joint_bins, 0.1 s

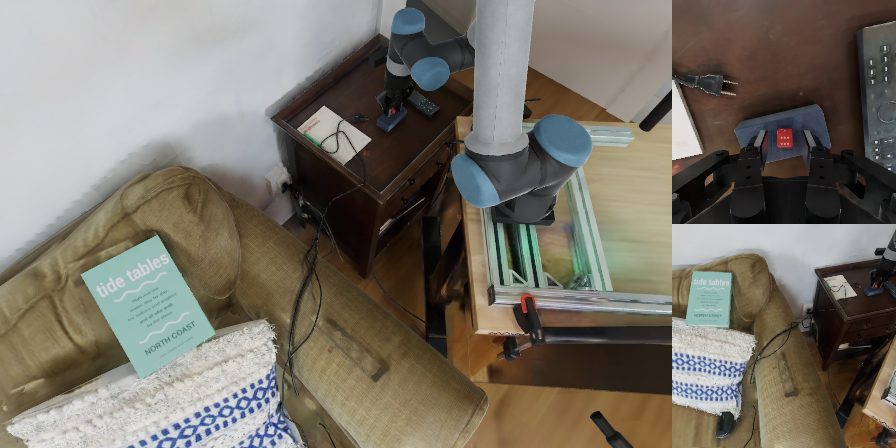R joints -245 -62 134 -162 -90 -13, 298 -323 205, 0 0 -100, -79 -62 0, 32. Camera 412 562 1165, 3 -46 -89, -100 -7 0

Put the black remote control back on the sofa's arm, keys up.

128 125 128 130 128 128 109
